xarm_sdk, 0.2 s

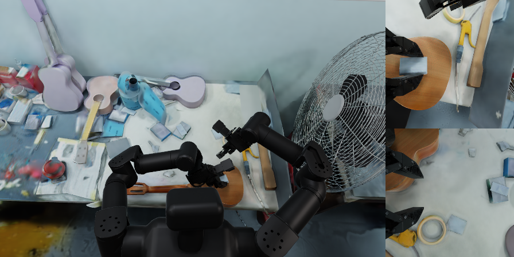R 465 -161 118, 17 20 -97, 77 -64 0, 65. L 312 -153 111, 17 -50 -85, -95 -32 0, 40. Camera -44 1 1249, 49 0 -87, 3 -100 1
right.set_servo_cartesian([464.7, -160.5, 118.2, 180.0, -15.0, 50.3])
right.set_gripper_position(514)
left.set_servo_cartesian([311.6, -152.7, 111.5, 179.9, -31.9, -71.0])
left.set_gripper_position(316)

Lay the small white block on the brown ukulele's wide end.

right.set_servo_cartesian([464.6, -160.5, 118.2, 179.9, -15.0, 50.4])
right.set_gripper_position(516)
left.set_servo_cartesian([308.4, -167.2, 106.9, 180.2, -31.9, -71.0])
left.set_gripper_position(222)
